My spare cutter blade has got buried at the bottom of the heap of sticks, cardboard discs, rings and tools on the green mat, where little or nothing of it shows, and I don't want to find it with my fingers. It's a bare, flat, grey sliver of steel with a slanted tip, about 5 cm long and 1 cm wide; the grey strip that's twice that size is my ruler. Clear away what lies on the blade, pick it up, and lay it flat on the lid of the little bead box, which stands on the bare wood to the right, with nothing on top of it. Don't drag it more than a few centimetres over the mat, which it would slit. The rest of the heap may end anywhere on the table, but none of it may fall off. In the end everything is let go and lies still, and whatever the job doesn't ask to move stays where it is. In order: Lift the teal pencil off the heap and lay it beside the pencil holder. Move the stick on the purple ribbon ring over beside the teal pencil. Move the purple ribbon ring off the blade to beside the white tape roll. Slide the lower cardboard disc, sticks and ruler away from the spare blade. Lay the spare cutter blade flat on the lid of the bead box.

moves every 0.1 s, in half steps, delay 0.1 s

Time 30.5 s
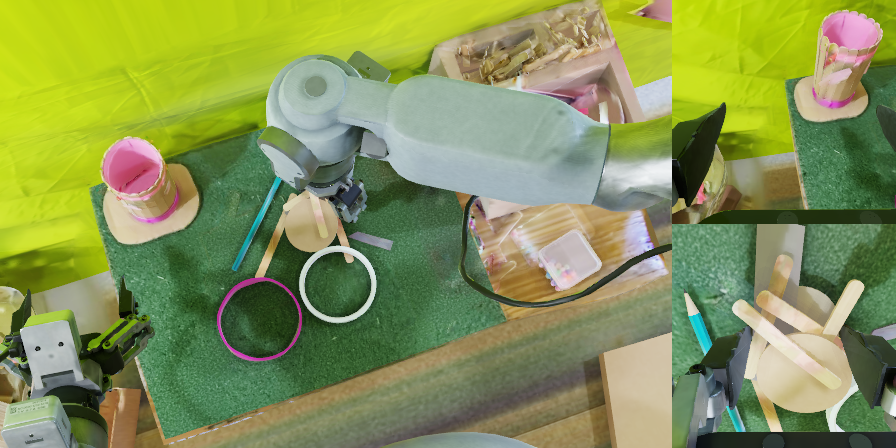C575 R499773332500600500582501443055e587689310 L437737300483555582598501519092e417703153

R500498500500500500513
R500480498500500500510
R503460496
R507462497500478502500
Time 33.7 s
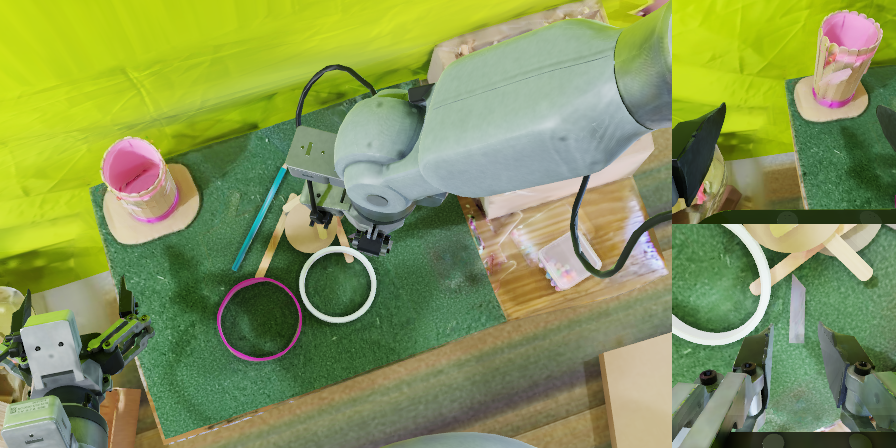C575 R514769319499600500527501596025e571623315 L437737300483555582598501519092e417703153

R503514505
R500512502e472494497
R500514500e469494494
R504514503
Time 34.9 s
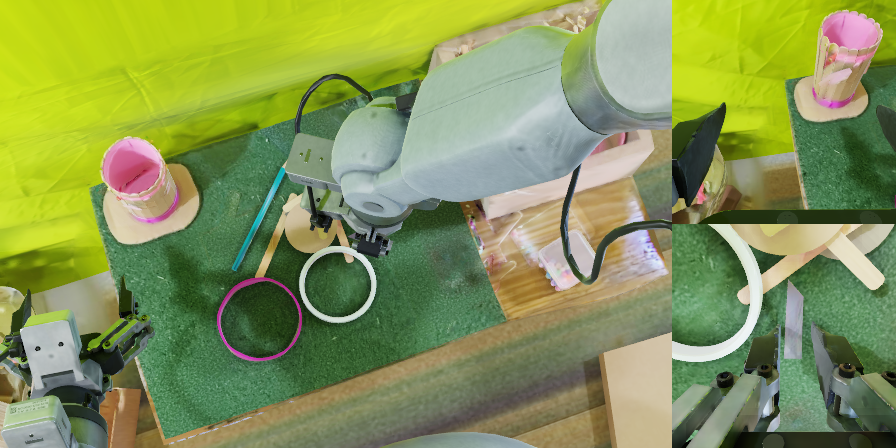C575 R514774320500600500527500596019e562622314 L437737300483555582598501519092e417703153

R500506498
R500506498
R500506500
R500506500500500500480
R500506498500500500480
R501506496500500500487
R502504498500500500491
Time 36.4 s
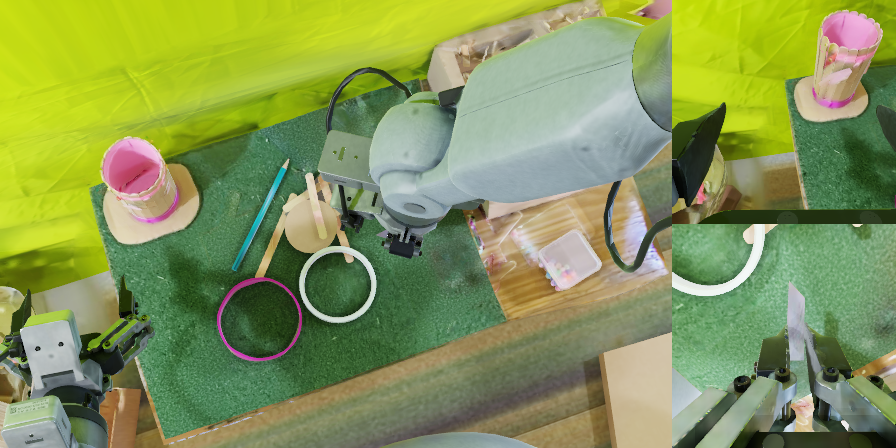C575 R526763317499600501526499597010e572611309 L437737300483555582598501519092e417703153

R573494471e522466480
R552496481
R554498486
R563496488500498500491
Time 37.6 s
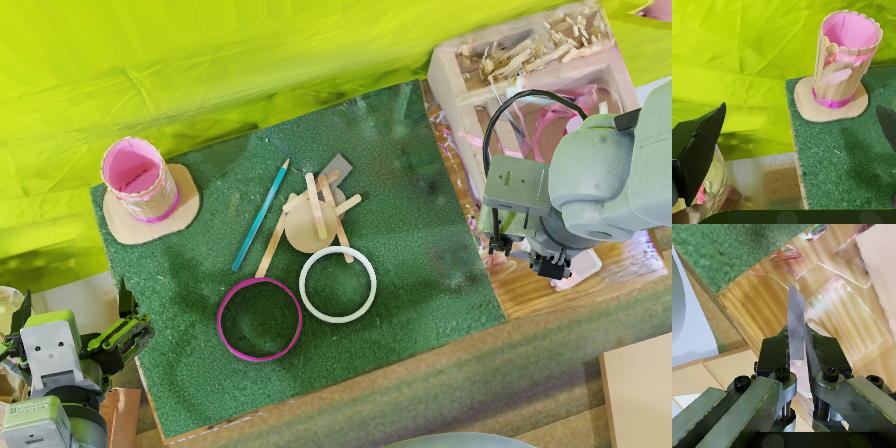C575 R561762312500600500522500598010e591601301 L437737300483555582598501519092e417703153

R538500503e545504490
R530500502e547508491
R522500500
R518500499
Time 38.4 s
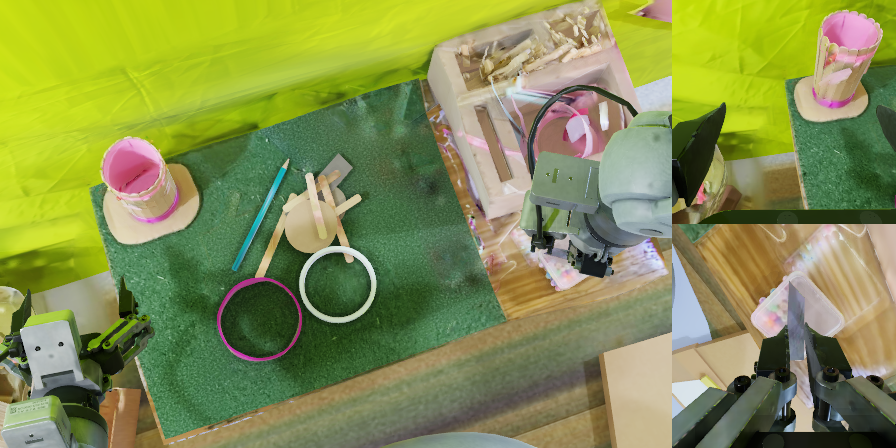C575 R570762313500600500522500598010e600602298 L437737300483555582598501519092e417703153

R510500502
R506500501
hold
hold
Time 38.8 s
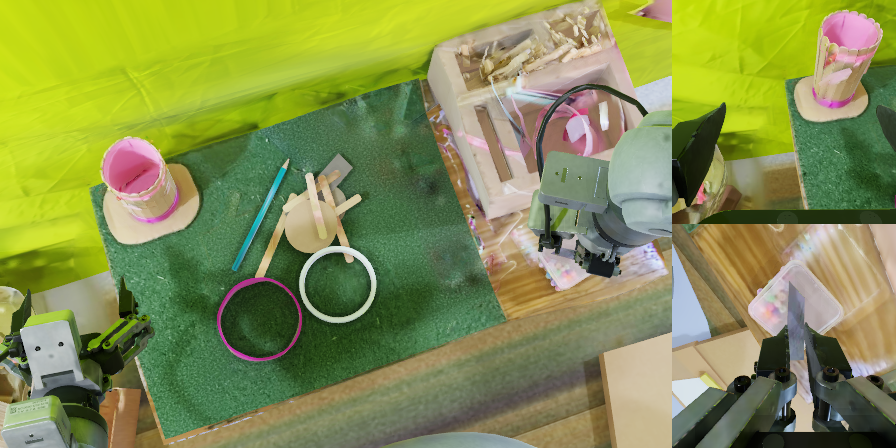C575 R571761313500600500522500598010e602602298 L437737300483555582598501519092e417703153

hold
R500510502500496500491
R499516504
R500518502
R500514502500498500491e513520509
R500514502e517520507
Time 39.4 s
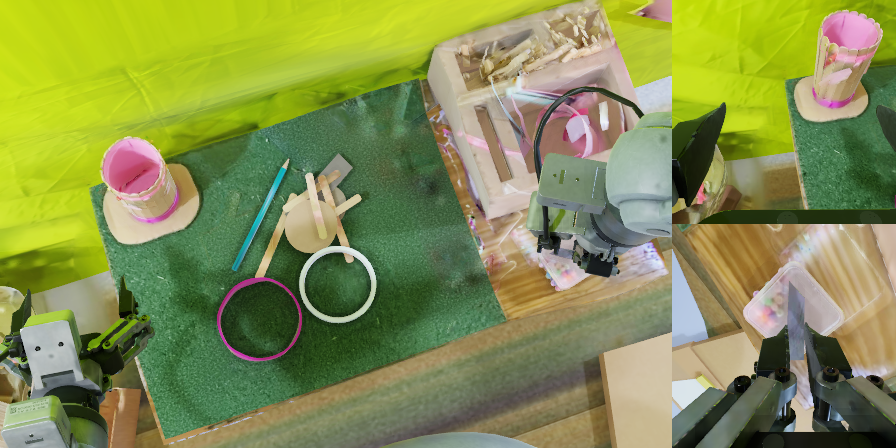C575 R571764313500600500520500598010e602604299 L437737300483555582598501519092e417703153

R500516500
R500516500
R500512500
R498506500
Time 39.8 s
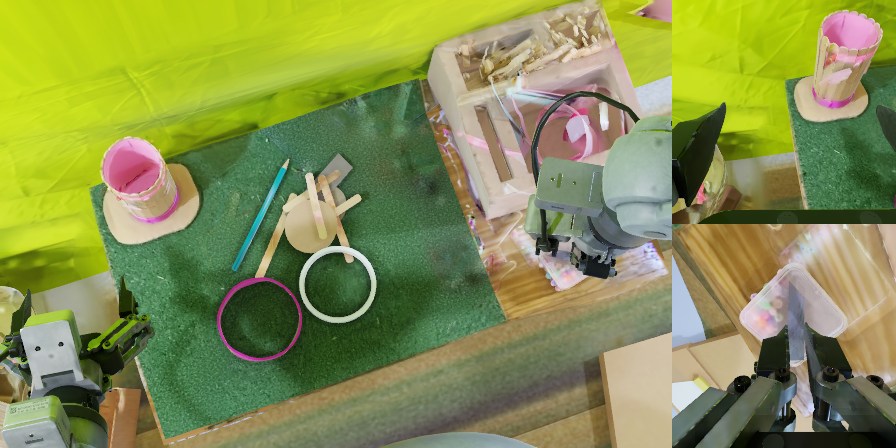C575 R572767313500600500520500598010e604607300 L437737300483555582598501519092e417703153

hold
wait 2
R500500500500498500515
R500498500500498500515
R500482500500500500513
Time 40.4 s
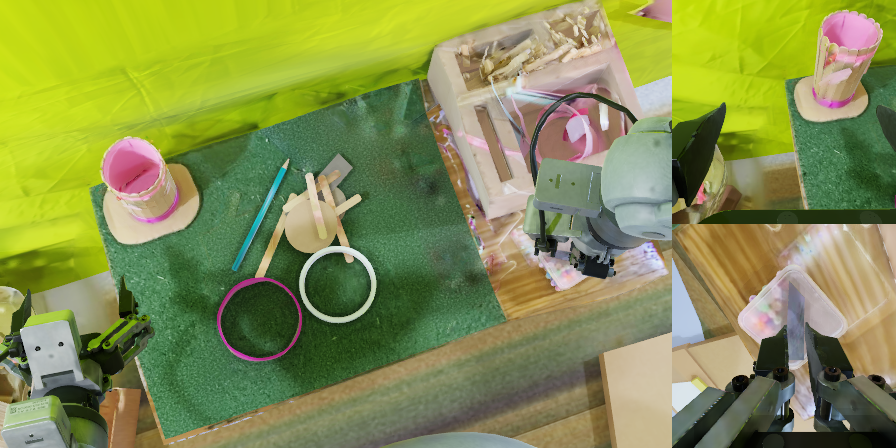C575 R571767313500600500519500598019e604606300 L437737300483555582598501519092e417703153

R500468500500500500505
R501448494
R500436488
R497432481e518450446
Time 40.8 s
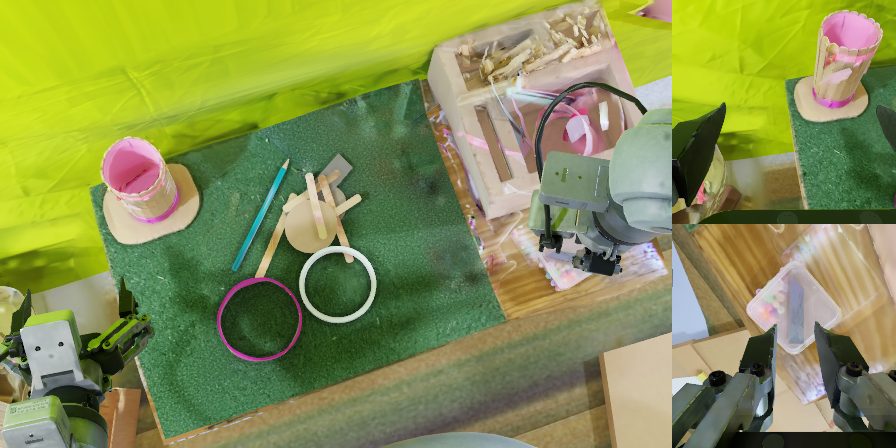C575 R571758312499600500519500598023e605601295 L437737300483555582598501519092e417703153

R496434477e517450444
R497460483
R501486494
R503500496
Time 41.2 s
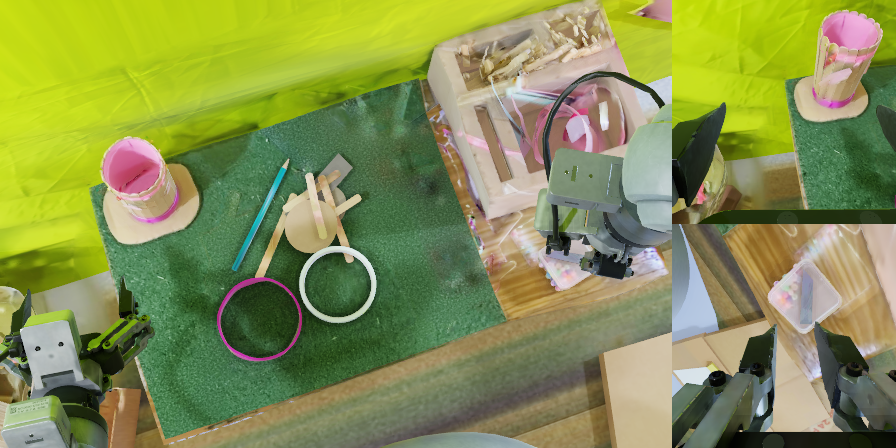C575 R570750310499600500519500598023e607594288 L437737300483555582598501519092e417703153

hold
hold
hold
hold
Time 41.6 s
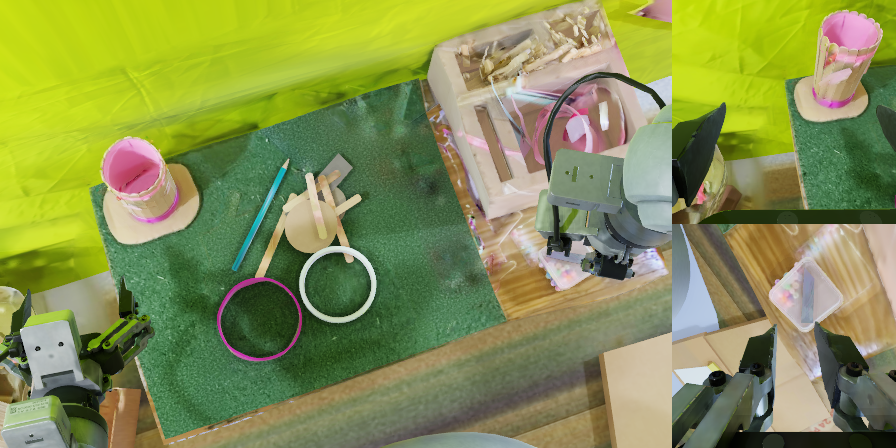C575 R571750310499600500519500598023e607594288 L437737300483555582598501519092e417703153

hold
hold
hold
hold
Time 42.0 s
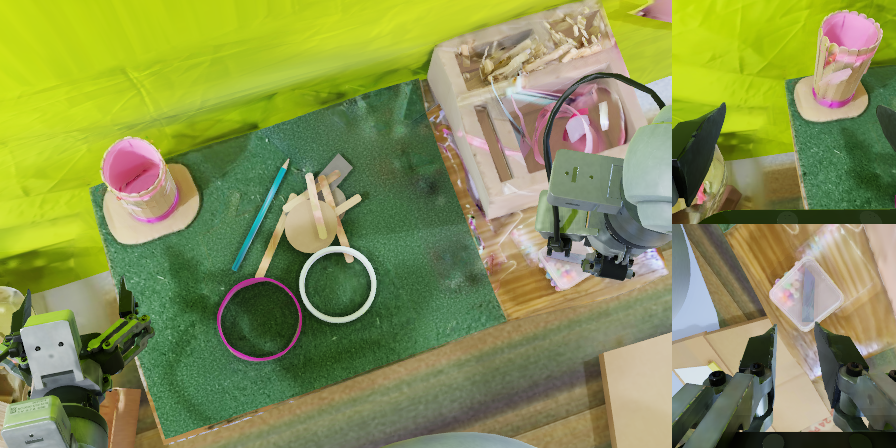C575 R571750310500600500519500598023e607594288 L437737300483555582598501519092e417703153

hold
hold
hold
hold
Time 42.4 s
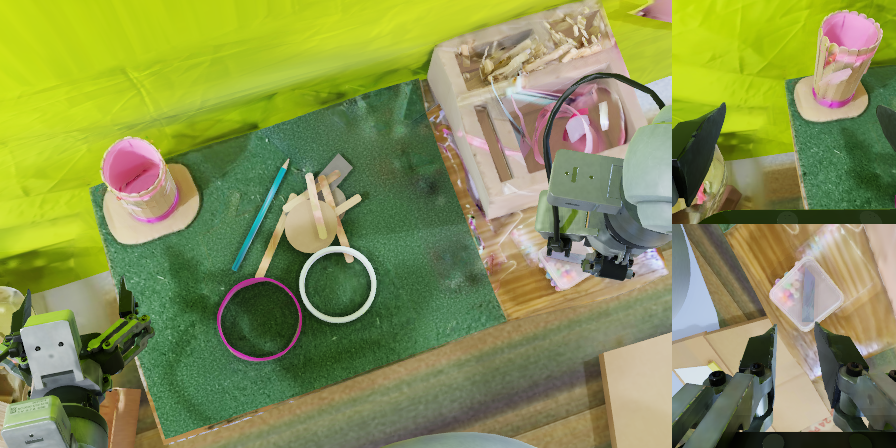C575 R571750310500600500519500598023e607594288 L437737300483555582598501519092e417703153

done
